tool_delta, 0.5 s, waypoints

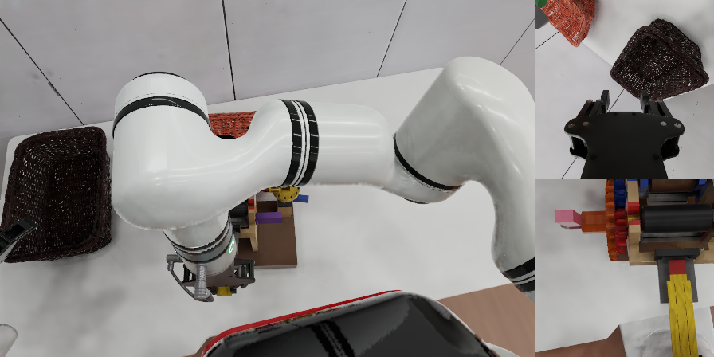R -61 514 95, 1 100 -8, 100 0 5, 19. L -373 525 166, 2 70 72, -70 52 -49, 41. Camera 792, 0 89 45, 100 0 0

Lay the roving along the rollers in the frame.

R516501505501499501481 L501500500498501500501
